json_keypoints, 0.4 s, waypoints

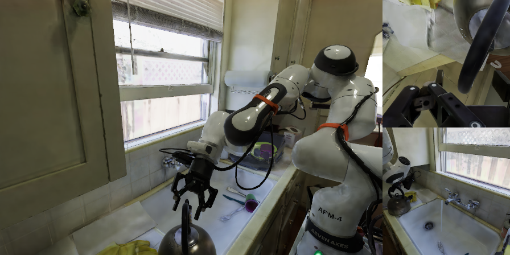R 313 294 224, -15 68 -72, -67 -60 -43, 67. Camera 0 616 614, 65 -71 -28, -73 -68 1
{"arm": {"points": [330.5, 212.1, 310.6, 342.1, 319.8, 243.2, 284.1, 267.6, 205.5]}}

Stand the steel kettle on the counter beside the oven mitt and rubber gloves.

{"arm": {"points": [337.5, 185.3, 359.4, 348.3, 292.7, 291.3, 290.2, 239.8, 254.2]}}
